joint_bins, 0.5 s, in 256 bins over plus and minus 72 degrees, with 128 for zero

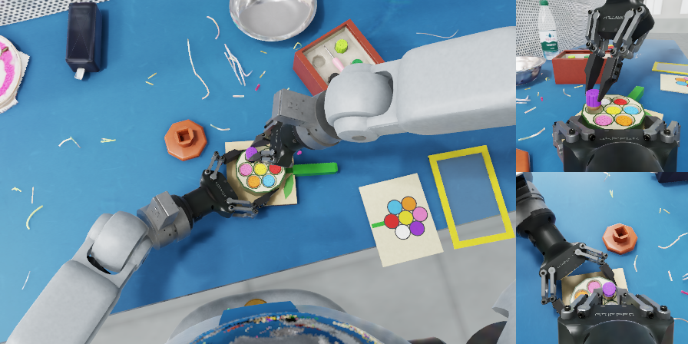R joints 31 54 -107 110 77 -19 -2, 379 -29 67, 12 49 -87, 97 -24 0, 21. L joints 78 -58 1 -98 -12 1 28, 358 -45 21, 41 -85 -33, -90 -44 0, 90. Camera 80 2 1021, 27 -4 -96, -13 -99 0

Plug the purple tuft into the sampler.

125 129 127 126 127 130 129 0 128 128 128 128 128 128 128 124
